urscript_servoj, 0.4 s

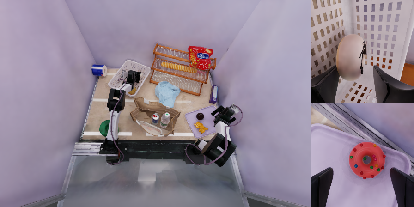R joints -37 68 31 -2 10 9, 237 -513 75, 49 -60 -63, -78 -63 -2, 85. L joints -11 145 105 14 -2 -81, 665 163 40, 89 -10 -44, 42 -22 88, 48. Camera -108 49 967, 45 -4 -89, 0 -100 5
servoj([-0.6499, 1.1949, 0.5327, -0.0283, 0.1661, 0.1651]) # right
rq_move(0) # right
servoj([-0.1902, 2.5283, 1.8264, 0.2530, -0.0395, -1.4190]) # left
rq_move(113) # left

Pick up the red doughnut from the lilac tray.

servoj([-0.6535, 1.3397, 0.3745, 0.3723, 0.2263, 0.1555]) # right
